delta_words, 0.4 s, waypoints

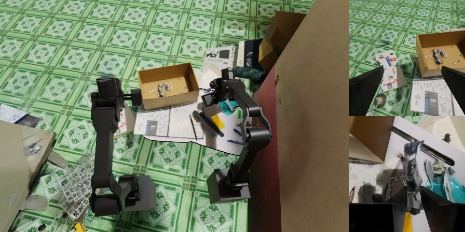R 207 889 559, -18 91 37, 93 3 37, 15. L -230 679 454, -8 64 77, 100 2 8, 86. Camera 971, -1 89 46, 100 1 0

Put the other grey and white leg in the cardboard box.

R left 64 up 86 away 22 tipaway 1 cw 4 close 15 L right 0 tipaway 0
